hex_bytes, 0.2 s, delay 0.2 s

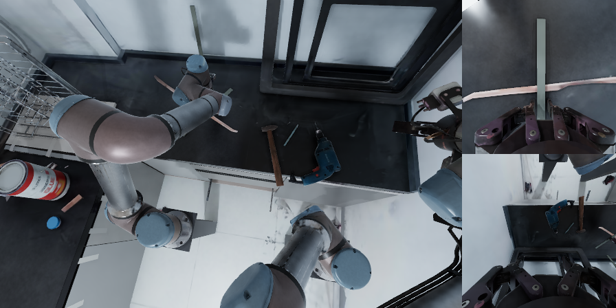R 426 539 234, 10 87 48, -98 1 18, 87. L -189 946 575, 0 100 0, -71 0 70, 33. Camera 967, -9 95 31, 100 9 0

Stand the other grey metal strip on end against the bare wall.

8008008008008008000008018057FD800800800A15
